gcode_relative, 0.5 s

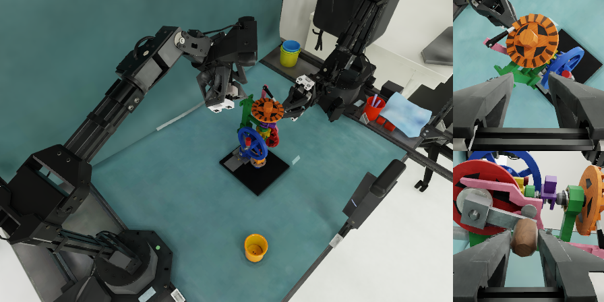R -1 -86 199, 2 100 0, -12 0 99, 21. L 9 76 381, -21 -62 -76, -67 66 -36, 31. Camera -332 450 824, 43 -42 -80, -69 -72 0

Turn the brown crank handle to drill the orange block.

T1 G91 G1 X-42.2 Y0.1 Z-30.0 A0.0 B0.1 C0.1 S10.7
T2 G91 G1 X0.0 Y0.0 Z0.0 A0.0 B0.0 C0.0 S29.9
